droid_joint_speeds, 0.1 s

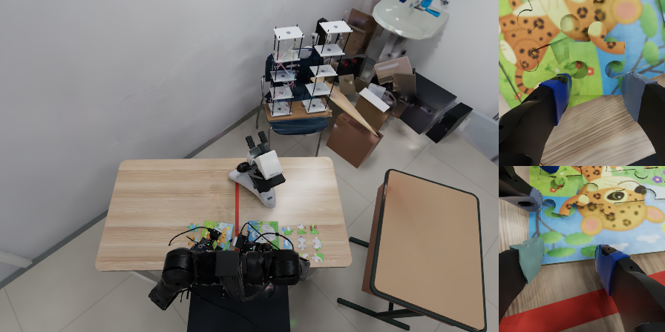R joints 11 24 -67 58 7 15 28, 179 41 15, 25 84 -49, 96 -28 1, 40. L joints 12 -27 30 98 -15 5 47, 172 110 17, 31 -18 -93, -50 -87 1, 38. Camera -155 -47 1329, 51 -1 -86, 0 -100 1

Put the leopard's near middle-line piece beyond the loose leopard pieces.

[0.00, 0.00, 0.00, 0.00, 0.00, 0.00, 0.00, 0.61, -0.01, 0.00, 0.00, 0.02, 0.00, 0.00, 0.07, 0.68]
